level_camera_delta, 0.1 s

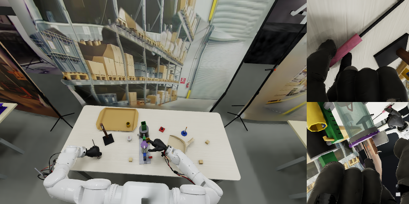R -7 1085 463, -95 20 -22, 27 30 -91, 48, tips 1 -106 208, 9 -167 202, -3 -123 128, 10 -123 116, 29 -121 107. L -468 1244 451, 1 100 -4, 84 1 54, 26, tips -2 128 219, -3 159 203, -14 122 126, 0 125 114, 14 123 106. Camera 1255, 2 75 66, 100 -3 0

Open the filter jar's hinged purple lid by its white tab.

R499498498500500501502t500500500i500500500 L501502500500500500501t500500500i500500500
